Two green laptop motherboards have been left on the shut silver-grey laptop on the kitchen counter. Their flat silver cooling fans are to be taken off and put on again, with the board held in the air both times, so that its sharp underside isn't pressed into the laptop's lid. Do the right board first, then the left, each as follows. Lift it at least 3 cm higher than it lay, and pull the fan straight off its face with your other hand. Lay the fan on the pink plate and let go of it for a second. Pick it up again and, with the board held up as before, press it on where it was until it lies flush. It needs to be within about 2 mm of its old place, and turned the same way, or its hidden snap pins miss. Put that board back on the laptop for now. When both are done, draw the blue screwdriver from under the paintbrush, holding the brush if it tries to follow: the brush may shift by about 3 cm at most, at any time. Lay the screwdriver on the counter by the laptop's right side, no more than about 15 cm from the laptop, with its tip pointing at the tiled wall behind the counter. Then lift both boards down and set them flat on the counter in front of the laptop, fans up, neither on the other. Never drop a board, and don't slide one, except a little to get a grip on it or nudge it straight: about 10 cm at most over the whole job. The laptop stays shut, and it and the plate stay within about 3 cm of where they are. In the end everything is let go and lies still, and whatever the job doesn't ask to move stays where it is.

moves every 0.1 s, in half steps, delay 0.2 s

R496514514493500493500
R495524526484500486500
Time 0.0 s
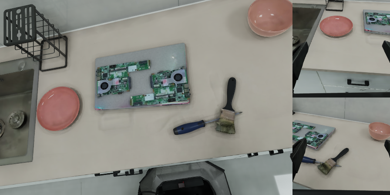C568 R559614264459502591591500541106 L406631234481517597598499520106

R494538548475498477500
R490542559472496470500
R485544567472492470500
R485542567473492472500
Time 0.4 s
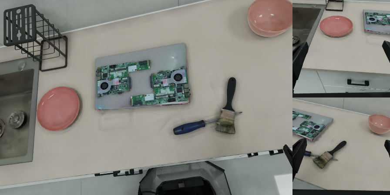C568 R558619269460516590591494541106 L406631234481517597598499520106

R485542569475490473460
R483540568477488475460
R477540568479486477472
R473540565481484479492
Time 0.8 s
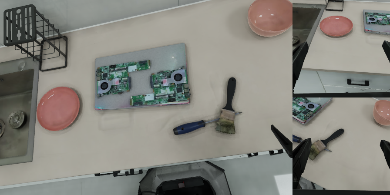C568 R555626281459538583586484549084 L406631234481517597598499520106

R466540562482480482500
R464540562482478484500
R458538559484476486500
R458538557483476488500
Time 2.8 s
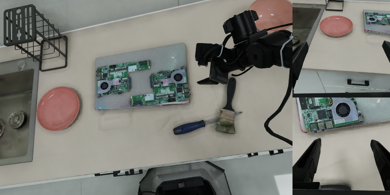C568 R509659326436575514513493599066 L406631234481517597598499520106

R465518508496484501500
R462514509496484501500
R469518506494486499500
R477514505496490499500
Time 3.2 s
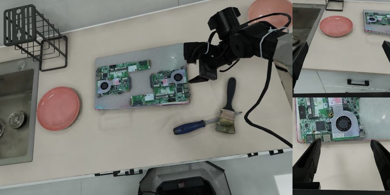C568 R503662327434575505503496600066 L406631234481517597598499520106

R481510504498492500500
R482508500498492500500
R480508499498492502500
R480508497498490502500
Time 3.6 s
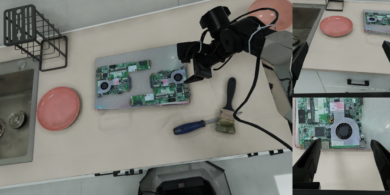C568 R499664328435576500498498600066 L406631234481517597598499520106

R482510498498490500500
R486508500498494500500
R490506499
R496504499
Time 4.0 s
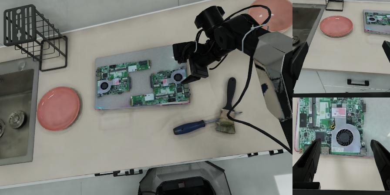C568 R497665328434575496493500600066 L406631234481517597598499520106

hold
hold
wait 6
R500510500
R498522500
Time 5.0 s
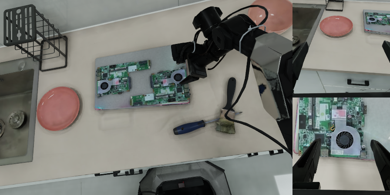C568 R496665328434575495492500600066 L406631234481517597598499520106

R498520500
R500520500
R500516502
R500518502
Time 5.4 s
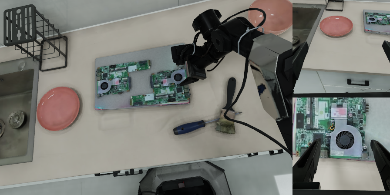C568 R496668328434575495492500600066 L406631234481517597598499520106

R502518500
R502514500
R502514500500502500500
R502516502
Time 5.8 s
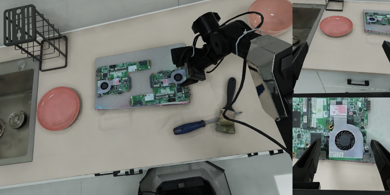C568 R496671328434575495492500600066 L406631234481517597598499520106

R502510502
R502504502
hold
hold
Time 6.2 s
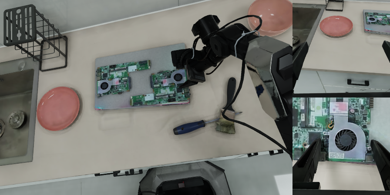C568 R496673328434575495492500600066 L406631234481517597598499520106

hold
hold
hold
R502498502500502500460
R500498502500502500460
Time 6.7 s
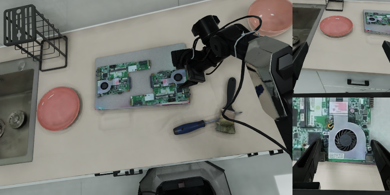C568 R495673328434575495492500600066 L406631234481517597598499520106

R500500500500500500460
R500500498500500500460
R502500500500500500460
R500500500500500500460
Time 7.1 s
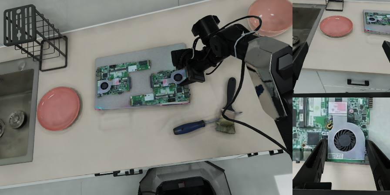C568 R495673328434575495493500600051 L406631234481517597598499520106

R500496500
R500492500
R500484500
R500478500
R500480502
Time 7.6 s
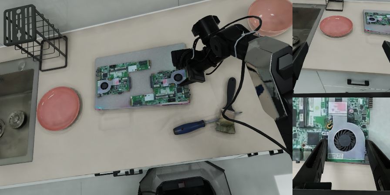C568 R496673328434575495493500600051 L406631234481517597598499520106

R497484506
R498490504
R498492504
R500492502
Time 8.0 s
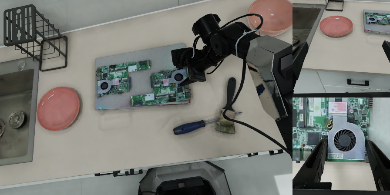C568 R496672328435576495493501600051 L406631234481517597598499520106

R500494502
R500494502
R500496502
hold
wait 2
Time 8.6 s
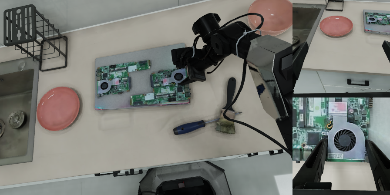C568 R496671328434575495493500600051 L406631234481517597598499520106

hold
R498486498500508500490
R497472496500518500490
R495466491502528500490
R492468485502534500490
R492476481502538500490
R494482481502538500490
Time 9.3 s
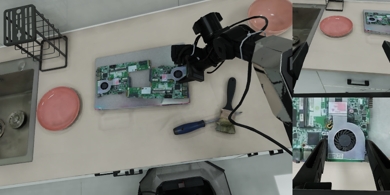C568 R496667328434575505510501600051 L406631234481517597598499520106

R494490481504538501490 L498504512490500499500
R494496481502538500490 L495508526480500497500
R492498481502538500490 L492510547468500496500
R492498481502538498490 L490510563462500495500
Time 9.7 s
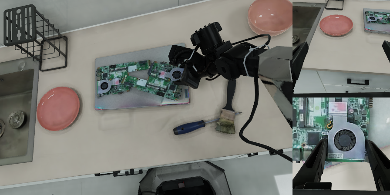C568 R495664326439575524538501593051 L406632235481520596598499520106

R492496483502536500490 L495510572464504495500
R492494483502536500490 L500510575471508494500
R494496485502538500490 L513512574474512497460
R490496483504538501490 L517512573476514497460
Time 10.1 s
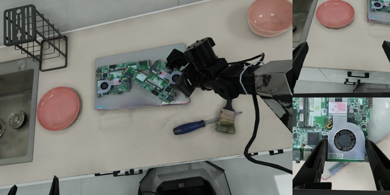C568 R494665323450576542565501576051 L405634248484543589598500518106

R490496483504538501490 L529514570480518497473
R490498483502538500490 L529514568482516498492
R492498485502538500490 L538518567484518498500
R492498485502538500490 L538518565486518498500
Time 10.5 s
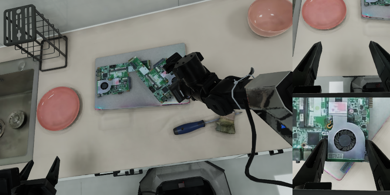C568 R494665320462576553582501557051 L408636260492554584600500509067

R492502485500538498490 L542520562486516500500
R490502485500536498490 L545520560486516500500
R490504487502538498490 L549520559488516500500
R490506485502538498490 L547524555490516501500
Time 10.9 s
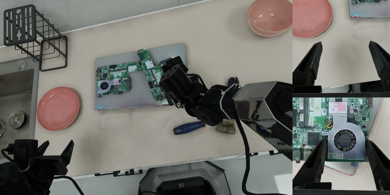C568 R494664318479576562595501531051 L415639272501562578600500498067

R490512485500538498490 L550526553490516501500
R490518485500538498490 L552526551490514501500
R492524487500538498490 L554526551490514501500
R492526487501534496490 L551526545490512503500
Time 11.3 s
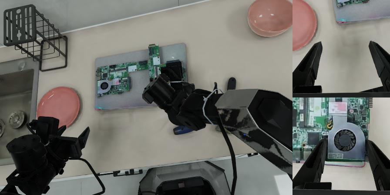C568 R493665315497575566600502502051 L424644282509568573599500488067

R493520491501520496490 L535518529494508501500
R493520495501510496490 L529516524496508501500
R498518498502510498490 L527514522496506501500
R498518498502510498490 L527516522496506501500
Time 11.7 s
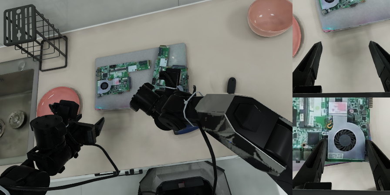C568 R492669313511576564598501482051 L432648290513572569598500481067

R499516496502508496490 L522512517496506501500
R498512498 L515508512
R498510498 L513506512
R500508500 L513508510498502500500
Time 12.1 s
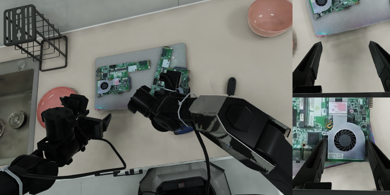C568 R492672313515576564597501476051 L436650293515573566598500478067

R500508500 L513508510
R502510500 L513508510498504500500
R502510500 L513508508
R502510500 L509506507
